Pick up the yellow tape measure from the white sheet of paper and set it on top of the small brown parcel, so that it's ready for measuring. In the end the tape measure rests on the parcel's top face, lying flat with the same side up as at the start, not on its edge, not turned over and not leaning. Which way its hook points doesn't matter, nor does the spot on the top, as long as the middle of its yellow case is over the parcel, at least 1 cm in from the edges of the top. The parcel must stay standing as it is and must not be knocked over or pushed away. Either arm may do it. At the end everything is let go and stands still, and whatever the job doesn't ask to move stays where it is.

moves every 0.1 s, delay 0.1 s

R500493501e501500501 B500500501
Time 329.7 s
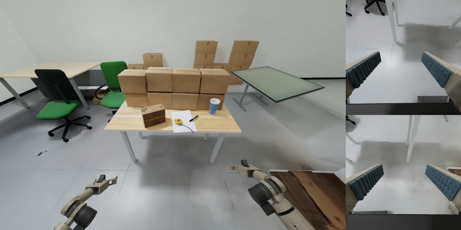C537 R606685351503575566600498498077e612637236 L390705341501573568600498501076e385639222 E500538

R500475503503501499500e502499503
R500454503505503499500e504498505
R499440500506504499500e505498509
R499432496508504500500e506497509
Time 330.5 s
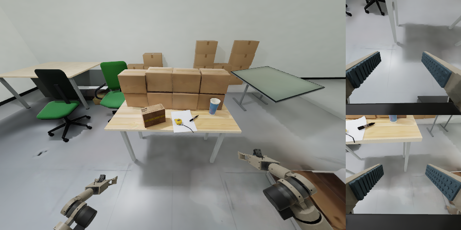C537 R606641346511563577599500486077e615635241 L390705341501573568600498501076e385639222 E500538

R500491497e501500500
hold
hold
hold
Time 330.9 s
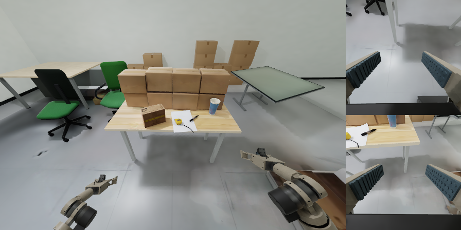C537 R606640345511562577599500486077e616635243 L390705341501573568600498501076e385639222 E500538

hold
B505501506
B510502511
B515503516
B518504519
B519505521
B519505521
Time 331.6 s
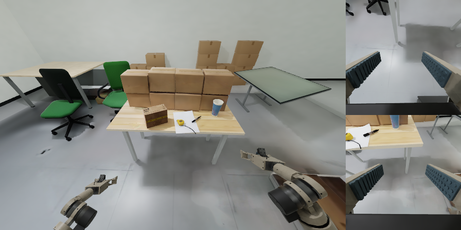C537 R603641349509562578599500488077e615636246 L388706340499573568600498503076e385640221 E500538

B519505521
B519505521
B519505521
B519505521
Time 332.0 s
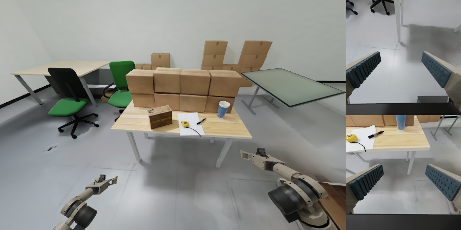C538 R609638347510562577599500488077e621634244 L394704339500573568600498502076e390638221 E500538

B519505521
B519505521
B519505521
B519505521
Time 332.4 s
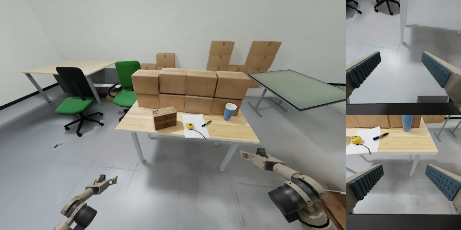C538 R606640344510562577599500487077e617635241 L390705337500573568600498502076e386639218 E500538

B519505521
B519505521
B519505521
B519505521
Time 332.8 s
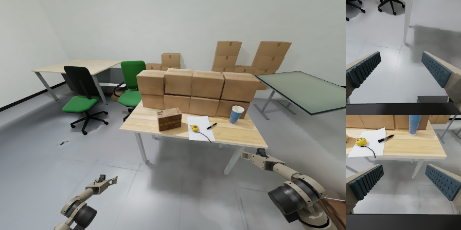C538 R606641344510562577599500488077e617636241 L391706337500573568600498502076e386640219 E500538

B520505521
B520505521
B520505521
B519505521
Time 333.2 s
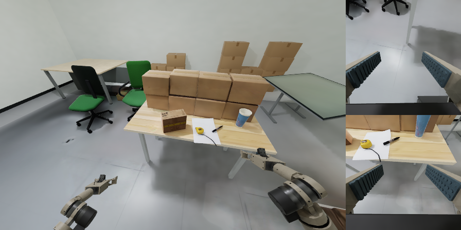C537 R606640348509562578599500489077e619635245 L391706339499573568600498503076e388640220 E500538

B519505521
B519504521
B519504521
B519504521
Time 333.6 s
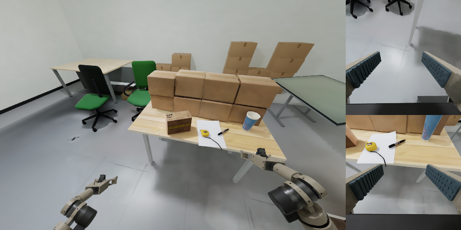C537 R607639348509562578599500488077e619635245 L392705339499573568600498503076e389639220 E500538

B519505521
B519505521
B520505521
B520505521
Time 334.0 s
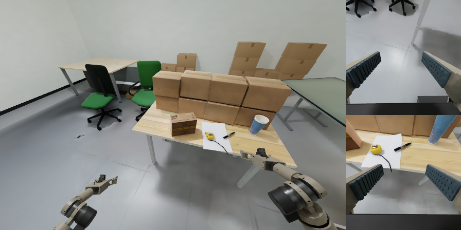C538 R607639347509562578599500489077e619635244 L391705337499573568600498503076e388639219 E500538

B520505521
B520505521
B519505521
B519505521
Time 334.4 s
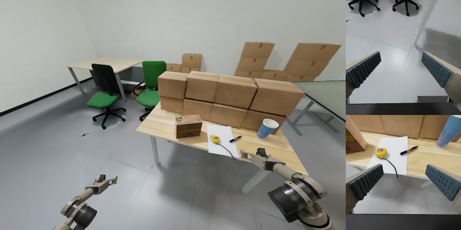C538 R610637345509562578599500488077e622633242 L394703337500573568600498502076e391637218 E500538

B519504520
B519504520
B519504521
B519505521
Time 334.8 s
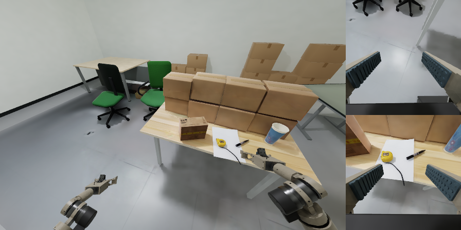C537 R607639348510562577599500487077e618634245 L392704342500573568600498501076e387638224 E500538

B519505521
B520505521
B520505521
B520504521
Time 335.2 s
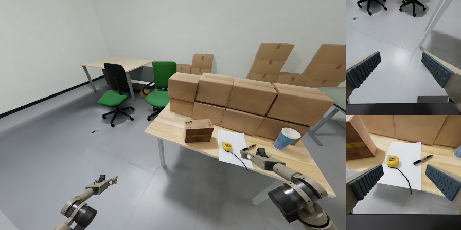C538 R607641344511562577599500487077e617637241 L391707338501573568600498501076e386641220 E500538

B520504521
B519504521
B519505521
B519505521
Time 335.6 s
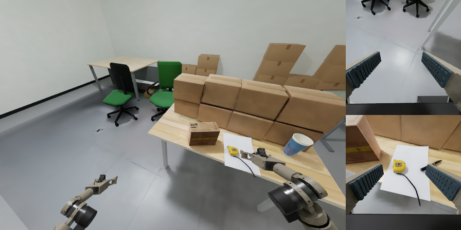C537 R605637348509562578599500489077e617633244 L390703338499573568600498503076e387637220 E500538

B514504515
B510502510
B505501505
hold
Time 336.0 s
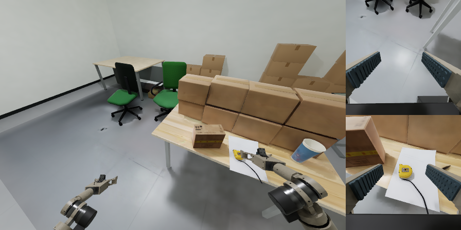C538 R609639344510562577599500487077e620634241 L393704337500573568600498502076e389638219 E500538

hold
hold
hold
R501504504e501500498
R504515513e503500496
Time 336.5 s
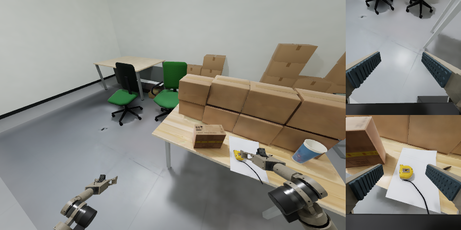C538 R610640345510562578599500487077e620634239 L394704337500573568600498501076e389638219 E500538

R507527520501501500500e505500494
R510534521e505500493
R510533517e504500496
R507523510e503500498
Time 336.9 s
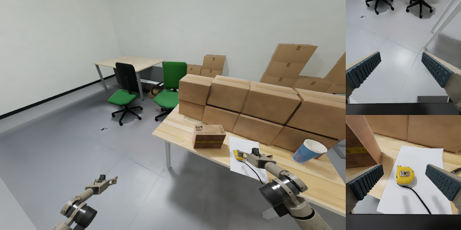C538 R613652353511561578599500487077e622634238 L394704337500573568600498501076e389638219 E500538

R504509503e501500500
hold
hold
hold
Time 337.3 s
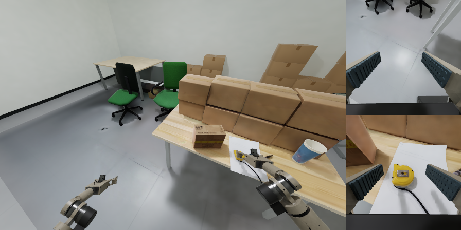C538 R614654354511562578599500486077e622634237 L394704337500573568600498501076e389638219 E500538

hold
R500505501499501500500
R500510502
R500511503500501500500
R500512503500502500500
R500511504
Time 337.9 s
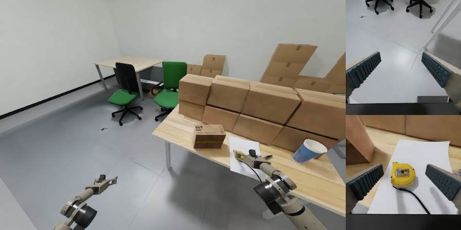C538 R614660355513562577599500484077e621635237 L394704337500573568600498501076e389638219 E500538

R500511504
R500508502
R500507501
R501507502
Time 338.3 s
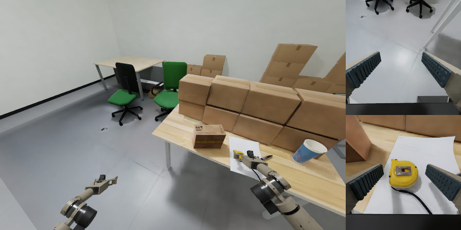C538 R614663357513562577599500484077e620635237 L394704337500573568600498501076e389638219 E500538

R501507503
R500504502
R500504501
R501505502
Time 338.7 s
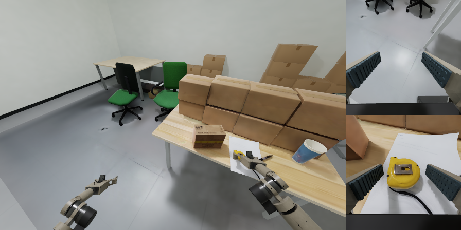C538 R614666358513562577599500484077e620635236 L394704337500573568600498501076e389638219 E500538

R501504501
R500503501
R500503501
R500502500500500501460
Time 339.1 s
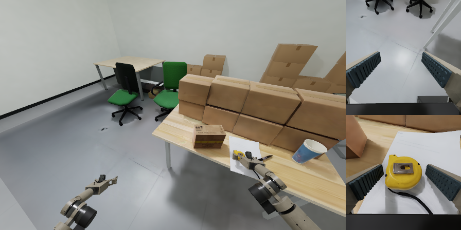C538 R614667358513562577599500484077e620635236 L394704337500573568600498501076e389638219 E500538

R500501500500500501460
R501500500500500500460
R500500500500500500460
R500500500500500500460
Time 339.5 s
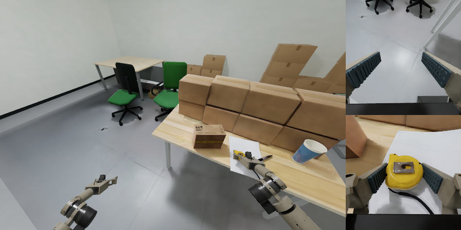C538 R614667358512562577599500484060e620635236 L394704337500573568600498501076e389638219 E500538

R500499500500500500460
R500495500
R500492500
R500489501
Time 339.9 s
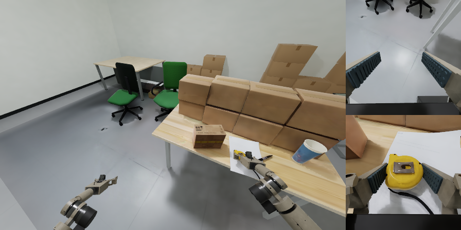C538 R614666358512563577599500484060e620635237 L394704337500573568600498501076e389638219 E500538

R500486501
R500492500
R499498500
hold
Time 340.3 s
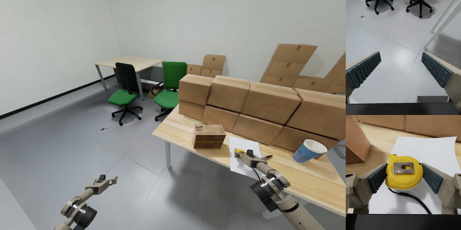C538 R614662358512562577599500484060e621634239 L394704337500573568600498501076e389638219 E500538

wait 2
R499494502e500499504
R498479508501501500490e500497515
R496460512e500493527
R492447513501500501490e500489537
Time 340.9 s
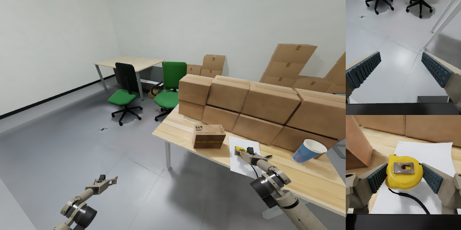C538 R613653360513562577599500483060e621632245 L394704337500573568600498501076e389638219 E500538

R490441511501499501490e500485541
R489441506501497500490e500483540
R489447501500496500490e500482536
R492458498500497499490e500484529
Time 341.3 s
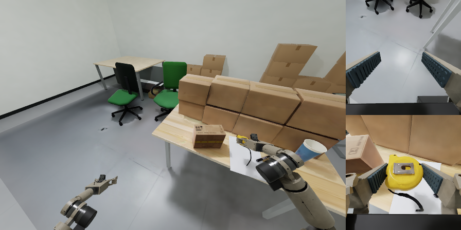C538 R608627362510563577599501487060e621626261 L394704337500573568600498501076e389638219 E500538

R496473499e500490516
R498490500e500496505
hold
hold
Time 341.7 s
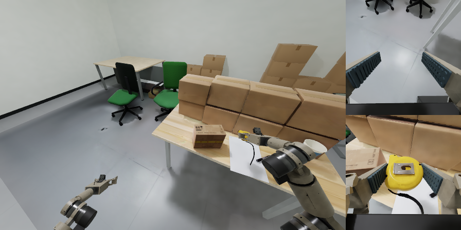C538 R608623362510562578599500488060e620623266 L394704337500573568600498501076e389638219 E500538

hold
hold
hold
hold
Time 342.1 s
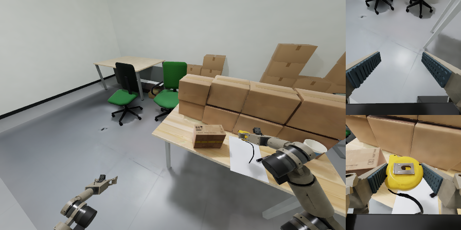C538 R608623362510562578599500488060e620623266 L394704337500573568600498501076e389638219 E500538

hold
hold
hold
hold
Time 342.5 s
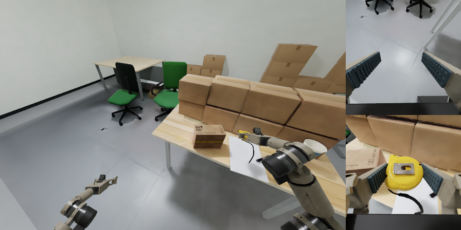C538 R608623362510562578599500488060e619623267 L394704337500573568600498501076e389638219 E500538

R495501504e498500501
R483503515500498500490e490497507
R467505527500495501490e481494513
R455506534500494501490e474491518
R447505536500493500490e469487520
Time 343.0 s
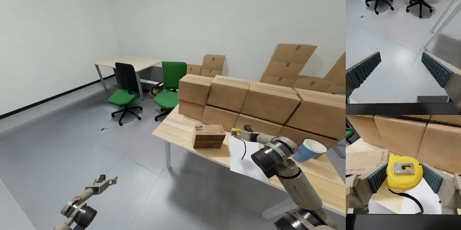C538 R594625373504562578600501493060e613620271 L394704337500574568600498501076e389638219 E500538

R445503534500493500490e468485520
R449502528500494499490e471485517
R459501521500495499490e477487512
R476500512500497500490e486492507
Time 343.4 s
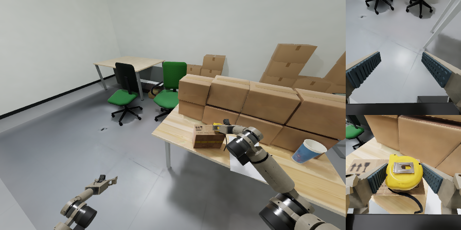C538 R572626386498562578600500503060e602615278 L393704337500573568600498501076e389638219 E500538

R491500504e495498502
hold
hold
hold
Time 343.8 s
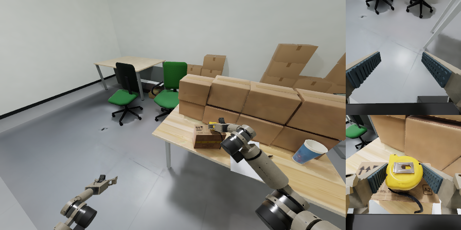C538 R570626386497562578600500504060e599614279 L394704337500573568600498501076e389638219 E500538

hold
R500501500
R500503500
R501504500
R501503500
R500502499
R500503499
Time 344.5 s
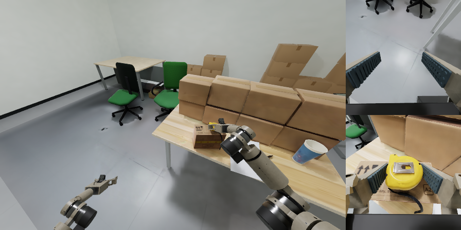C538 R570628386497562578600500504060e599614278 L394704337500573568600498501076e389638219 E500538

R500503500
R500502500
R500502500
R501503500
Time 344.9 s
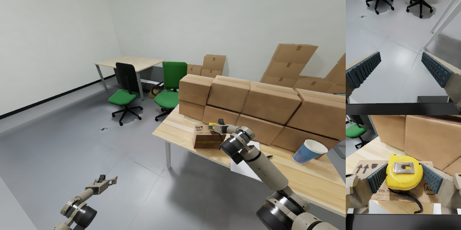C538 R570629386497562578600500504060e599615278 L394704337500573568600498501076e389638219 E500538

R501503500
R500503500
R500502500
R500502500
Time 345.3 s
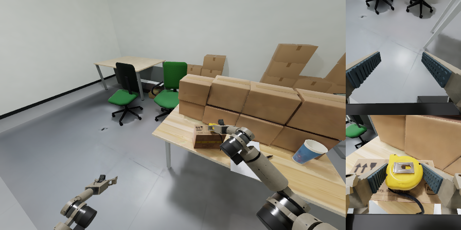C538 R570630386497562578600500504060e599615277 L394704337500573568600498501076e389638219 E500538

Re496502497
Re496502497
hold
hold
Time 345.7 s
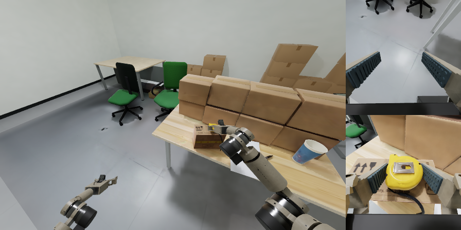C538 R570630386497562578600500504060e598616277 L394704337500573568600498501076e389638219 E500538

hold
hold
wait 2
R500501500500500500516
R500501500500500500516
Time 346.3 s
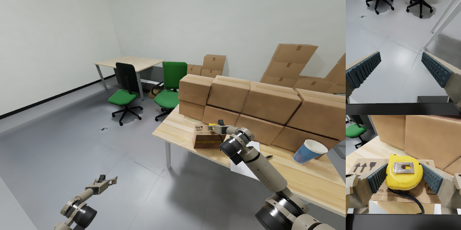C538 R570630386497562578600500504060e598616277 L394704337500573568600498501076e389638219 E500538

R500500500500500500515
R500500500500500500505
hold
hold
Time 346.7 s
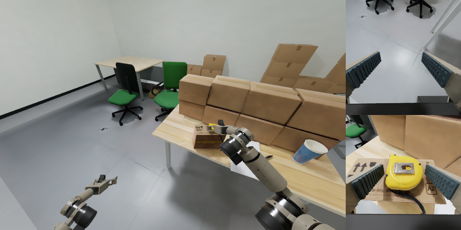C538 R570630386497562578600500504075e598616277 L394704337500573568600498501076e389638219 E500538

hold
R500494498
R501489495
R500492497
R500492496
R500490493
